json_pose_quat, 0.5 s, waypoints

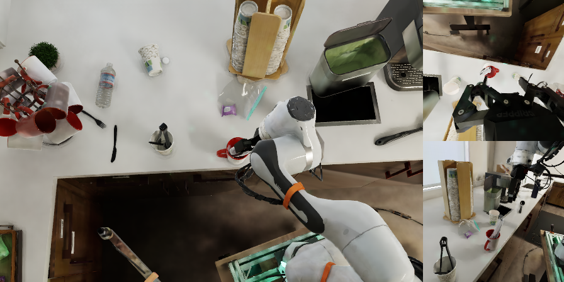R 387 77 333, 5 24 -97, 10 96 24, 84. Camera 134 305 1517, 26 -10 -96, -34 -94 0
{"arm": {"position": [0.387, 0.077, 0.333], "rotation": [0.019, 0.054, 0.991, 0.122], "gripper": 0.084}}

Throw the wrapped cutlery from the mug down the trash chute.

{"arm": {"position": [0.421, 0.004, 0.229], "rotation": [0.044, 0.186, 0.956, 0.221]}}
